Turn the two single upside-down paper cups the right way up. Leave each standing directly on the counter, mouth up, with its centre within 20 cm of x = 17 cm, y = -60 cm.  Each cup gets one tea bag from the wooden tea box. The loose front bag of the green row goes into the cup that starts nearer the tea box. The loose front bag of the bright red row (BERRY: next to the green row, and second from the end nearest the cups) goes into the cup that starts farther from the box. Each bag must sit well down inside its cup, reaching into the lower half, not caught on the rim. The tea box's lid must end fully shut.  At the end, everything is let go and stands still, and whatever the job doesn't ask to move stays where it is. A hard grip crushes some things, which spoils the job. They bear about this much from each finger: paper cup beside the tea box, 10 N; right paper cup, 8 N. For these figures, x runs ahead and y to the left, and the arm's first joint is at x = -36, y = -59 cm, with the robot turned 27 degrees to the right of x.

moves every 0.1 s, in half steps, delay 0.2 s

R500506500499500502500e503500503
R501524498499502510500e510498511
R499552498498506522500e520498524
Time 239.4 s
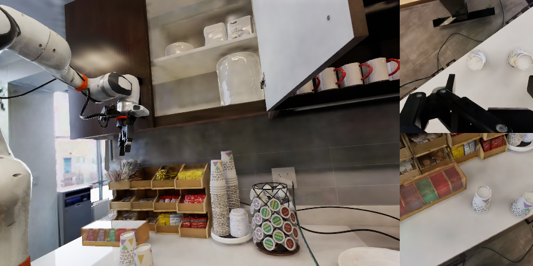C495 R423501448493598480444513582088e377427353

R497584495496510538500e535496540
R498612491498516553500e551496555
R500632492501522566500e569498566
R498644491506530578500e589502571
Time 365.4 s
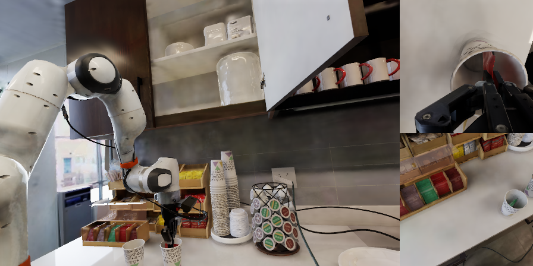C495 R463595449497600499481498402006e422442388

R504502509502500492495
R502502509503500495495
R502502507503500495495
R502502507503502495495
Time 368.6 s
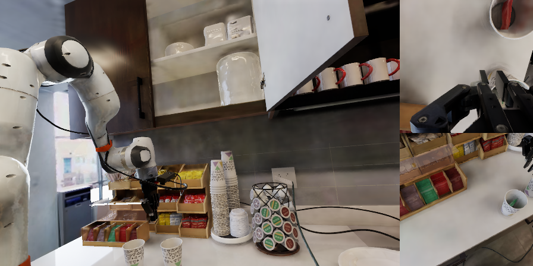C495 R443570466509600504481506402016e404432380

R426470536506502487500
R443474528505500491500
R442472532505500489500
R441472536505500489500
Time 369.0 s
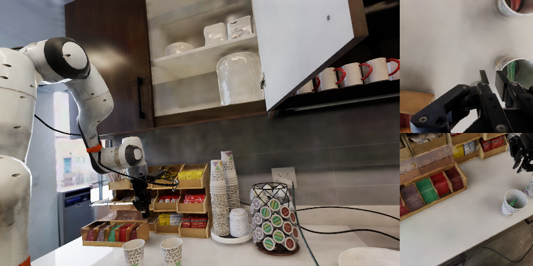C495 R433568472513599506481508402016e401432380

R432470544506502487500
R445474535503502490500
R443474536503502490500
R442474538501502488500
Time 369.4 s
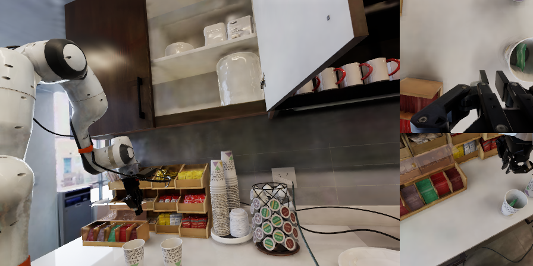C495 R424566478518598509482512402016e398431381

R434472544501502488500
R447478535499502489500
R444480539499502489500
R443482543501502490500
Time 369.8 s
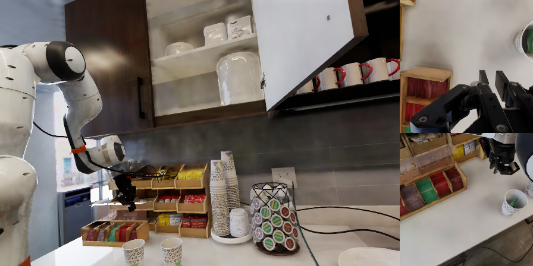C495 R415563484522597512482516403016e396431382

R435482551501502490500
R448486540500502492500
R447486544500502492500
R445486550502502492500
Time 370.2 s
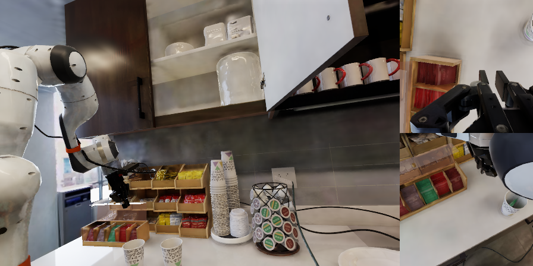C495 R406560490526595514483519403016e395432384

R438484560505502491500
R450488547504502493500
R451488553505502495500
R452488562509502498500
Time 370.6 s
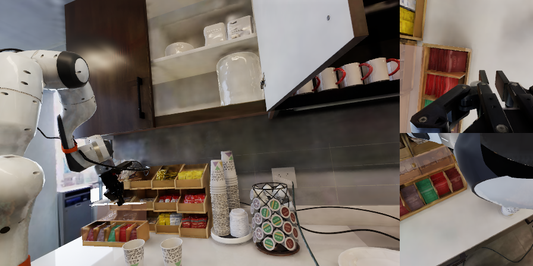C495 R397558496529594517484522404016e394434388

R447486573511502499500
R460490558509502498500
R461494562512502501500
R460494570516502502500
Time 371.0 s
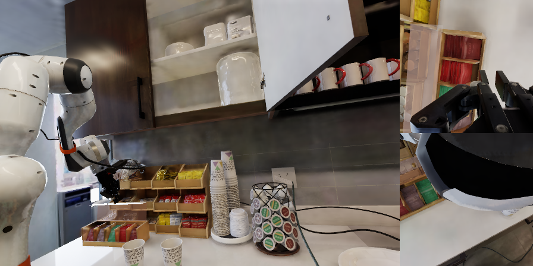C495 R390556505529593522484528405016e394436392

R457492584521502506500
R463496569517500507500
R466498574520500510500
R469500583524500511500
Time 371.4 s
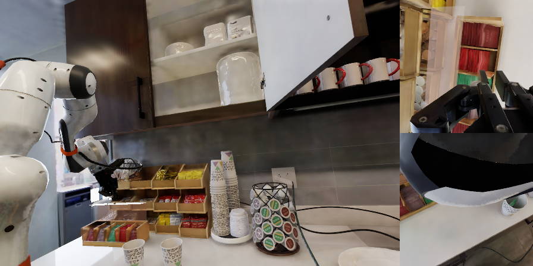C495 R384555514528591530483536408016e395438397

R469498593527500514500
R467504599529498514500
R468508595527498514500
R470510587525500513500
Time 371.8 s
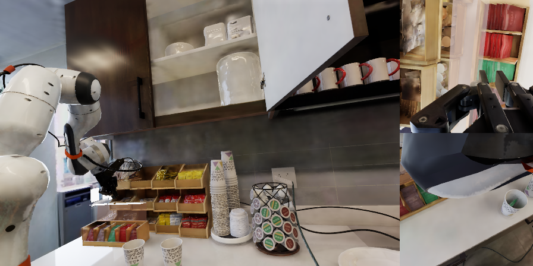C495 R379554525523588541481545413016e396442401

R476508574520500511500
R482514559514500508500
R490518545509500505500
R495522534506500502500
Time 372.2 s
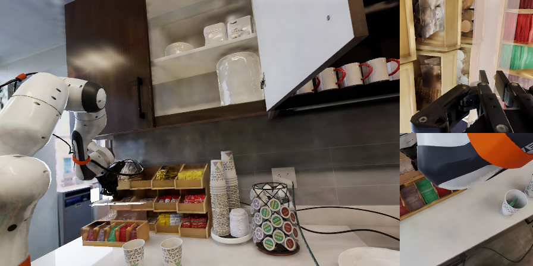C495 R375556535517584551479554419016e397446408

R497520528
R498518524
R498514522504500499500
R498514522
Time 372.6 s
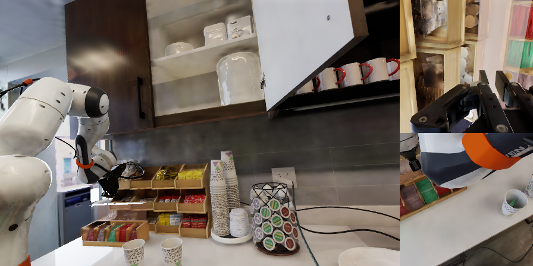C495 R375560539516583553478555420016e398450411

R499514520506502502500
R499510518
R500504516
R501500513
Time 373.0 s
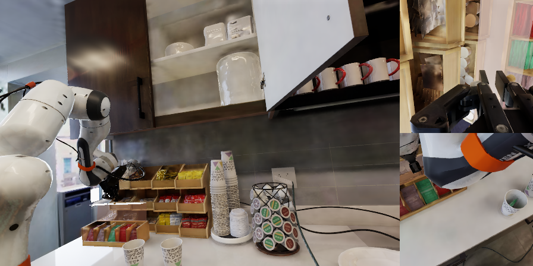C495 R375562541515583554478556420016e398452413

R499498510
R498496508
R498496508
R498496508
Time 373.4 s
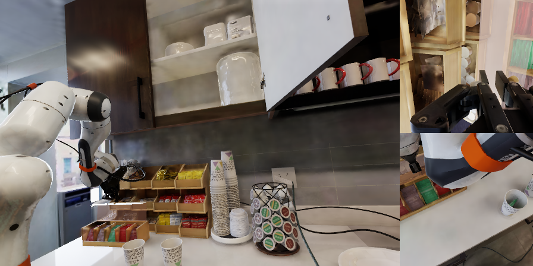C495 R375563541515583554477556421016e398453414

R500496508
R500496508
R500498508
R500498506
R500498506
R500498506
R500498506
R501498504
R499498504
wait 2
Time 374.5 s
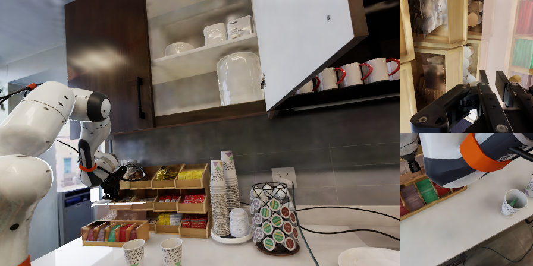C495 R375562542515582555477557421016e398453414

hold
R501512502501500498484
R501524502501500498484
R501530498498500499487
R497530495
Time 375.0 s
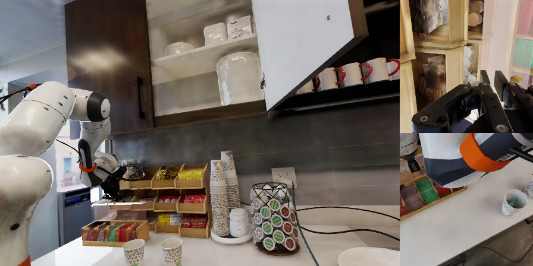C495 R375563542516582555478557421009e397453414

R493522486502500501500
R491514479504500499500
R490512466507500498500
R489516456507500498500
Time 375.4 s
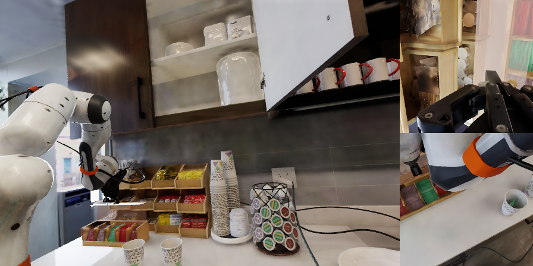C495 R374567542516582555478558421000e397454416

R489520441507500498500
R488526430507502498500
R487532424505502497500
R488538422504502499500
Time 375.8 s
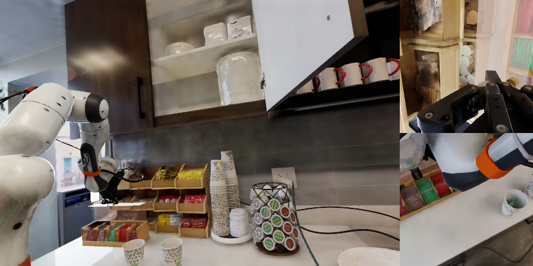C495 R373567540517577561480563425000e395454415

R489542425504502499500
R492544430507502498500
R495546434507504498500
R497542441507504496500
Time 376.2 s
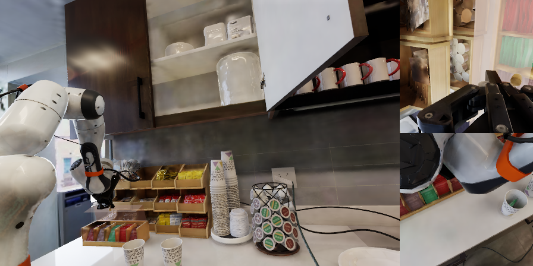C495 R370571533517574565481567429000e392451414

R501538451510506494500
R501536459512504493500
R499538465512504493500
R496540468512504493500
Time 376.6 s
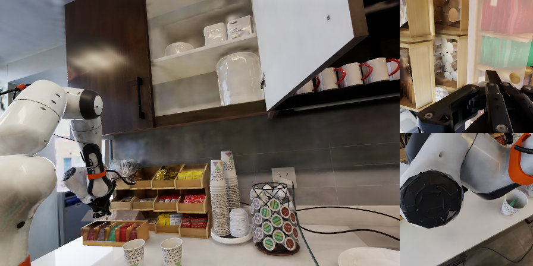C495 R369578526517571568481570431000e391451414

R496540470512504495500
R496538470514504495500
R495538474514502495500
R496538476514502495500
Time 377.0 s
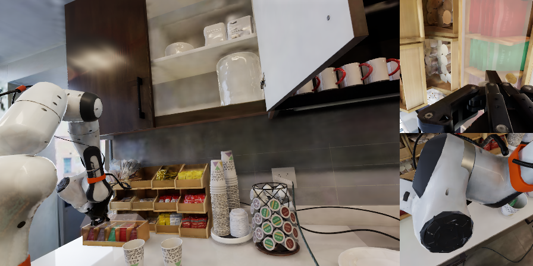C495 R368585522519567572482574435000e390453415

R497540481514502495500
R496540484514502493500
R497542489516502494500
R496542491516502496500
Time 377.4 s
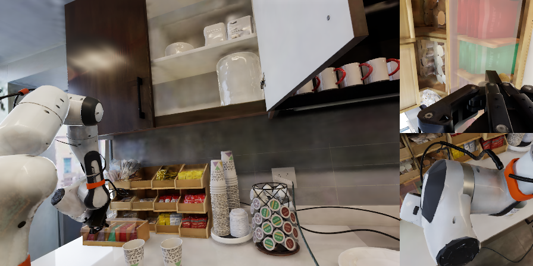C495 R368591519520563575483578440000e389456418

R497540495514502495500
R497538497513502497500
R497522497509502496500
R498518501509502498500
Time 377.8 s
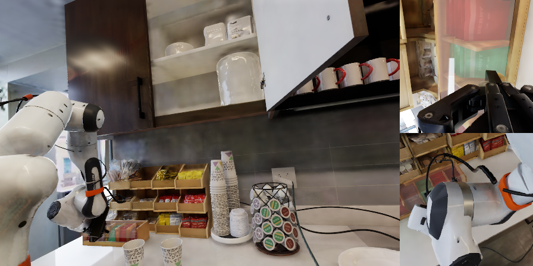C495 R368599519522557579485582445000e388461421

R497514505509500498500
R498512508509500498500
R498514508509500498500
R498514508509502498500
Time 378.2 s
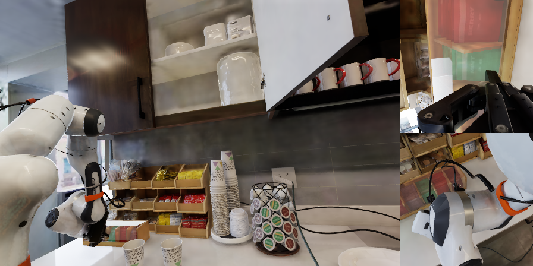C495 R368603519523555581486584447000e387464424

R498514508507502498500
R498514506507502498500
R498512506507502498500
R499508504
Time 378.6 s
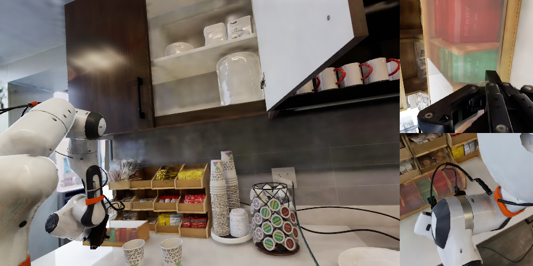C495 R369605519523552582486585450000e387467425

R499504504
R501500504
R501498504
R501498504
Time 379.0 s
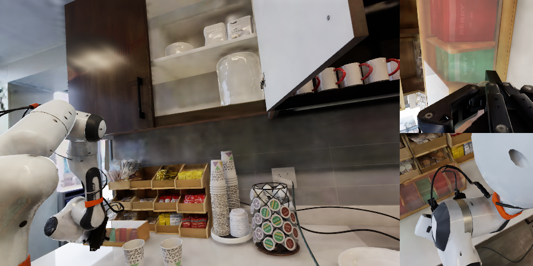C495 R368607519523551583486586451000e387468426

R501498504
R501498504
R501498504
R501498504
R501498502
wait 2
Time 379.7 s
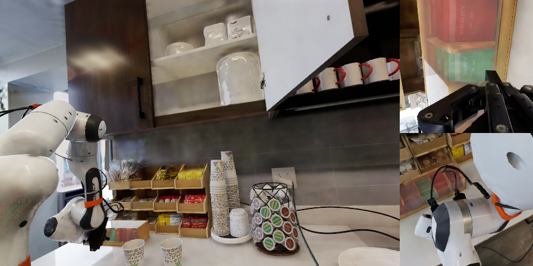C495 R368607520523550583486586451000e386468426

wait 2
R497474487496500501500
R493450471493500502500
R487422455486500505500
R489398435478500504500
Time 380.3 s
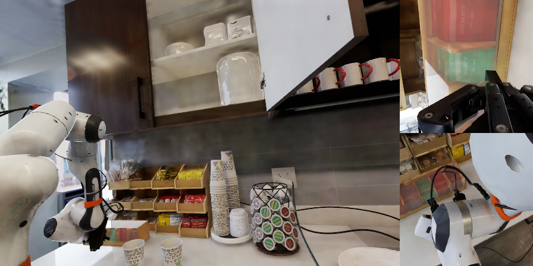C495 R368606520524550583486587452000e386468426

R491378419472500505500
R493366409465500505500
R502394422474500503500
R508426438484498500500
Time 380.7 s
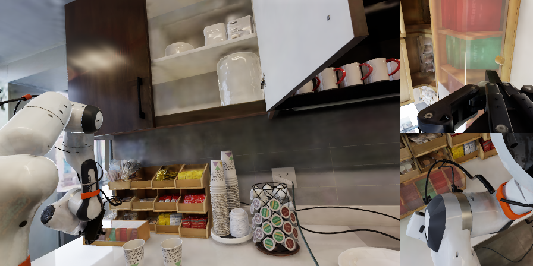C495 R364594515521559578482581444000e386458419

R511462451488498497500
R511488459490500497500
R507496467490500497500
R507494473492500498500
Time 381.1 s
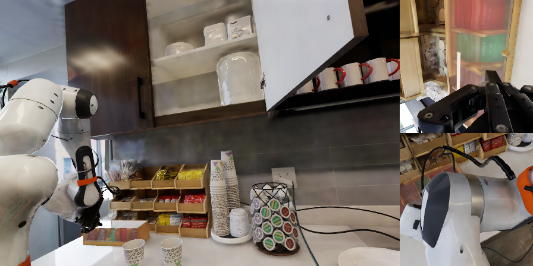C495 R364586511520562576482579441000e387449412

R506492477492500498500
R506490477492500498500
R506490477492500498500
R506490477492500498500
R506490477492500498500
R506490479492500498500
R506490479492498498500
R506490479492498498500
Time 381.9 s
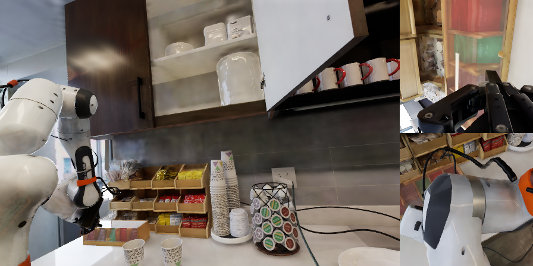C495 R364586510521562575482578440000e387449412

R506490479492498498500
R504490478494498498500
R504490478494500498540
R504490478494500498540
R504490478494500498540
R504490478494500498540
R504490478494500498540
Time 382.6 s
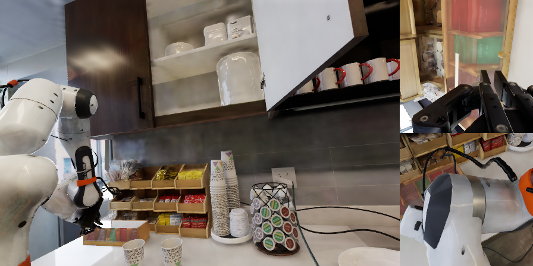C495 R364586510521562575482578440018e387449412

R505488481494498498540
R504488485496498499540
R505488491498498499539
R504492493498500499529
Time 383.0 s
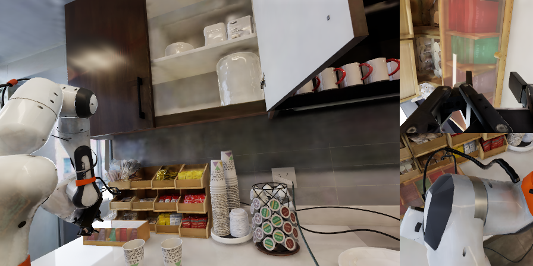C495 R364586508521564574482577439054e387449411

R501496496498500499520
R501496496498500501511
R501496498
R501496498
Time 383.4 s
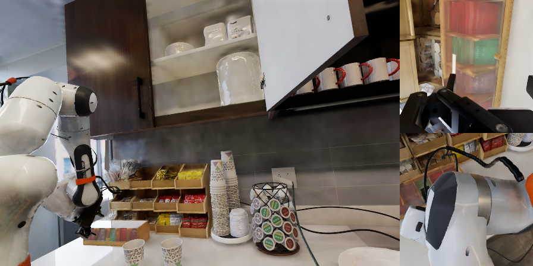C495 R365586508521564574483577439087e387448410

R501496498
R501496498
hold
hold
hold
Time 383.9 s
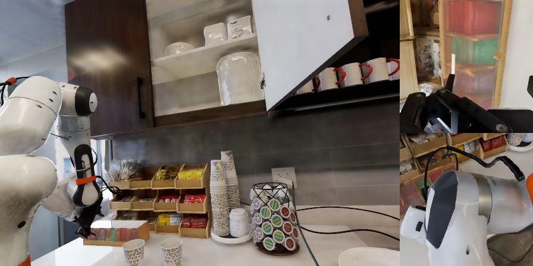C495 R365586507521564574482576438088e387448410

hold
hold
hold
hold
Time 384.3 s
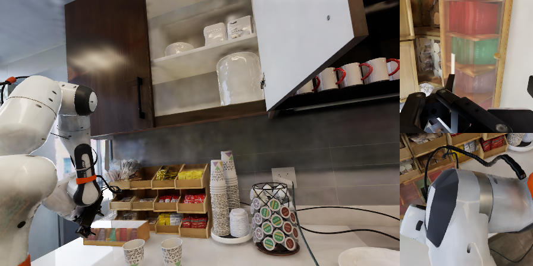C495 R365585507521565573482576438088e388447410

hold
hold
hold
hold
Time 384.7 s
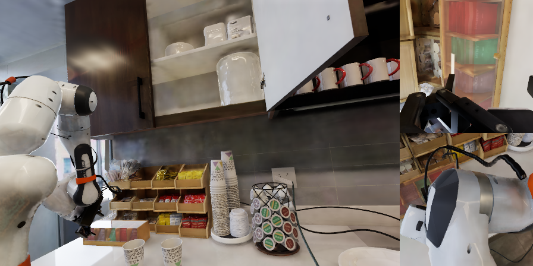C495 R365585507521565573482576438088e387447409

hold
hold
hold
hold
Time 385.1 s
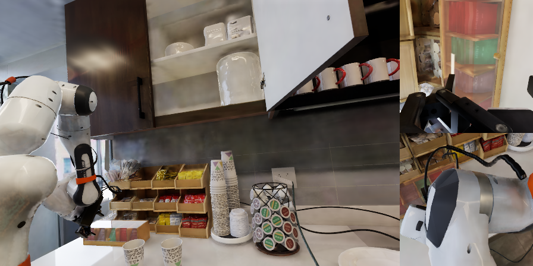C495 R365585507521565573482576438088e387447409

hold
hold
hold
hold
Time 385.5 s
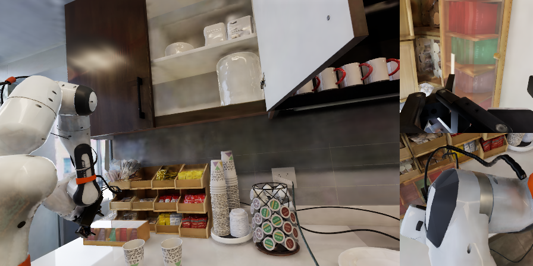C495 R365585507521565573482576438088e387447409

done
